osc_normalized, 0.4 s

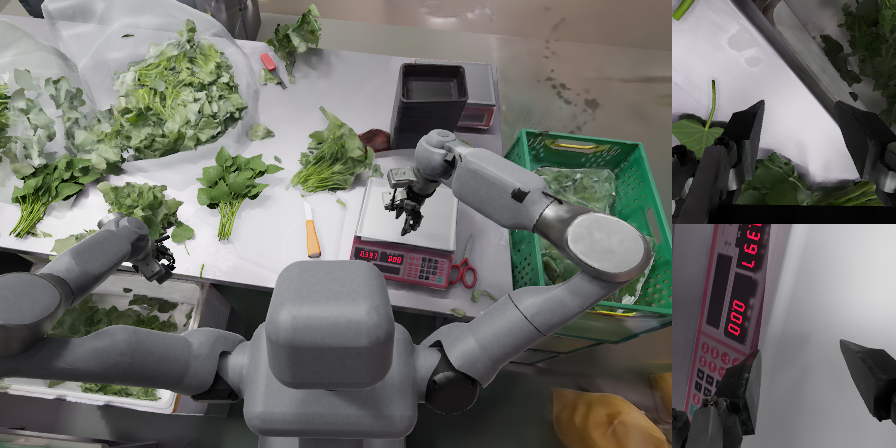R 406 -181 161, -6 12 -99, 98 22 -4, 55. L 305 505 68, 16 15 -98, -69 73 0, 48. Camera -86 -6 1095, 47 1 -88, 2 -100 0

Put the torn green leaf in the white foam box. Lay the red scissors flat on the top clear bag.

[-0.061, -0.239, 0.002, 0.077, 0.010, -0.431, -0.25, 0.324, -0.108, 0.010, 0.025, -0.023, -0.262, -0.08]
